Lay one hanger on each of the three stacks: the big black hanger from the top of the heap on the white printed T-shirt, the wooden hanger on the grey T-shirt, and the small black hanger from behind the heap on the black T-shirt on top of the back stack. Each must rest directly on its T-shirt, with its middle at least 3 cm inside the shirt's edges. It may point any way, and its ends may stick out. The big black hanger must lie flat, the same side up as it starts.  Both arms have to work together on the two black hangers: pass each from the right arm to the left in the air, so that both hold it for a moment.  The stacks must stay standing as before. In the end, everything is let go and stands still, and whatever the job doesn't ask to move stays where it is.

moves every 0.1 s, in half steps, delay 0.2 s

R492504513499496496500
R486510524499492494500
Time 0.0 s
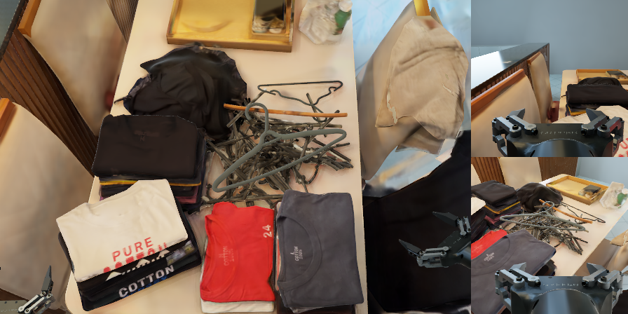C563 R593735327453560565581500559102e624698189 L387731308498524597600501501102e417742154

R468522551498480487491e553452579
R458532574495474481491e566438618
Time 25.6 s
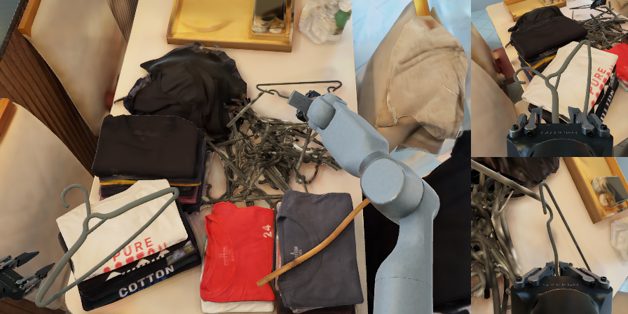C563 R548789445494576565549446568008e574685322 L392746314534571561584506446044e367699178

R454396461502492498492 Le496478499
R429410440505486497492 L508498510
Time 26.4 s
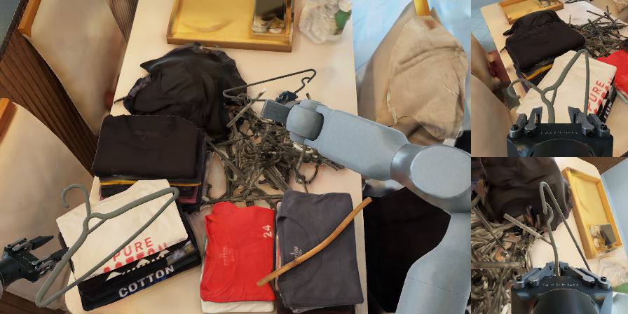C563 R519760421482571568529437573008e584657315 L402743325536573558583503444044e361684192

R395464408508470491492 L583482594492502499500
R397466408509472494492 L587482601492504499496
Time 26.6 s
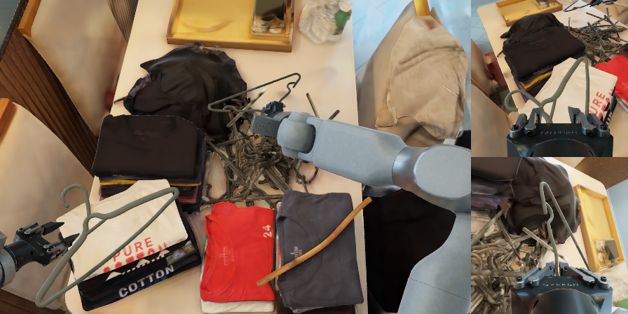C563 R510757412477570568520436574008e583652314 L409740333536574556583502444044e360674204

R397466406507472493492 L589480606492504499500
R395462408507470493492e459452491 L588480607492502497495
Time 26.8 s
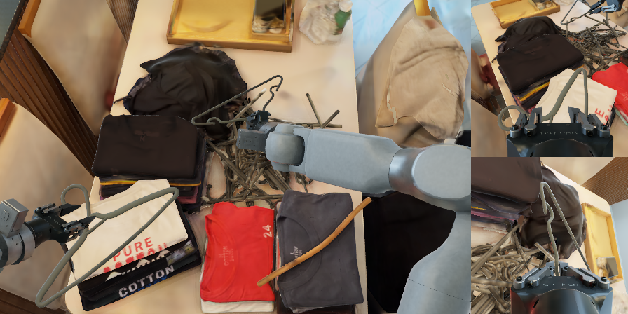C563 R500753403473569567511433573008e581648313 L418738343537576553582500443044e362665218

R392458409509470496492e449448489 L591480606492502497500e568422640
R409466418507474495492 L582484596492502497500e577428624
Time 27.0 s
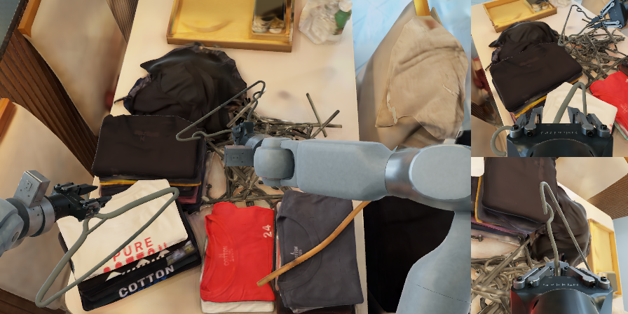C563 R489750394467568566502431572008e577644312 L427734353538577551581498442041e366656233

R422474427507478495492 L569484588494502499500
R444478451507484497492 L549494564
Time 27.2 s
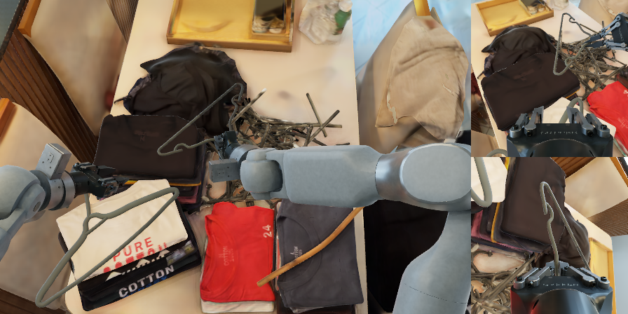C563 R479747385462567564494429570008e573640311 L435732363539579548580496441040e373649245

R459484466503488496492e463470489 L542502540e546476551
R484490489e474476489 L527506519e530482528
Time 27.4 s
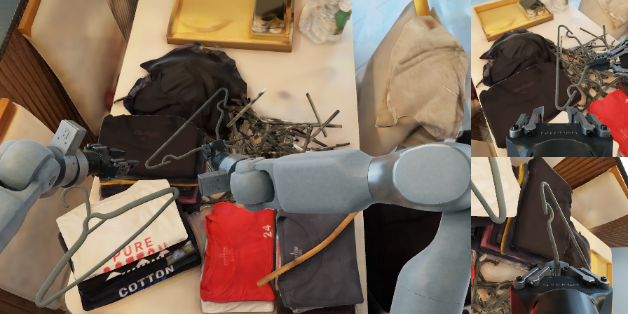C563 R473745379459566563489428568008e569637310 L439730370539579547580497440039e379645252

R494492499 L519508508
L518510503
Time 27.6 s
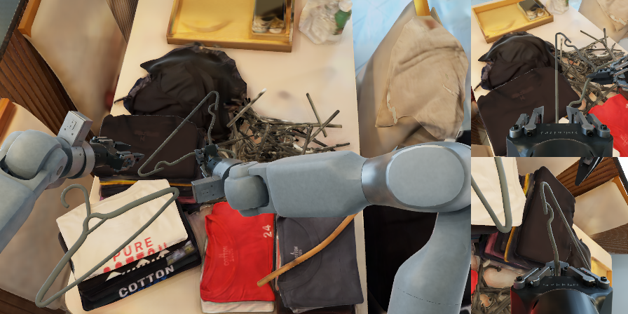C563 R470743378458566563486427567008e567635310 L441730372539579547580496441039e382643255

L520512502
L520512502
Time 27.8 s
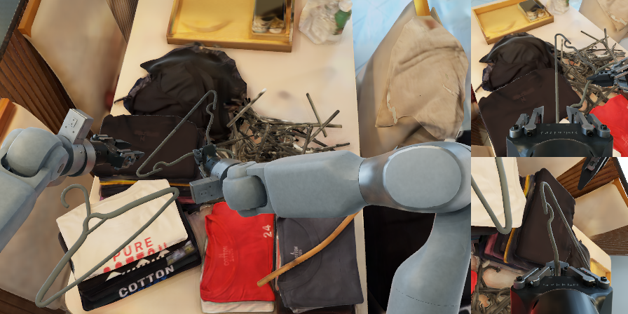C563 R471744378459566563486427567008e566634309 L440729372538579547581496441039e382642255

L520512502
L514508501
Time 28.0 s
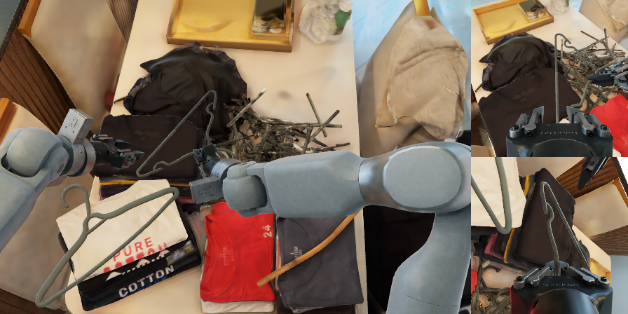C563 R471743378459566563486427567008e566634309 L441730372539579547581496441039e382643255

L510502502
L506502501
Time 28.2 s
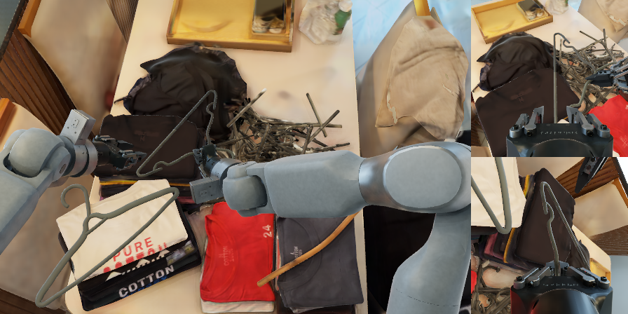C563 R471743378459566563486427567008e566634309 L442731372540579547580495441039e382643256

hold
hold
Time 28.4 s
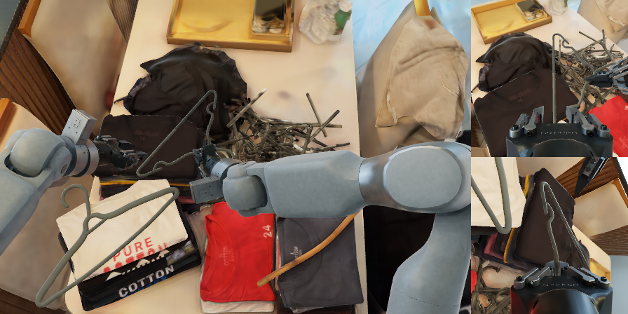C563 R471743378458566563486427567008e566634309 L442731372540579547580495441039e382643256

hold
hold
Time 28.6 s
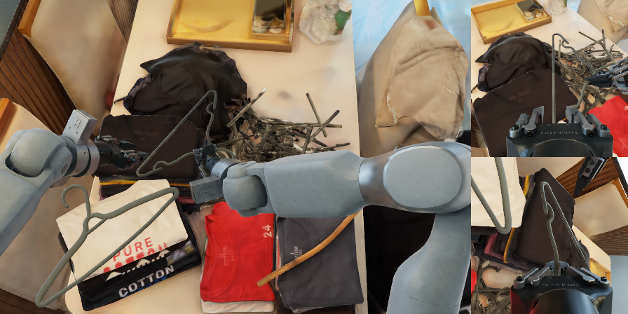C563 R471743378458566563486427567008e566634309 L443731372540579547580494441039e382644256

L503508505
L506514509
L515530517e533486530
L520542524498500500500e543486542
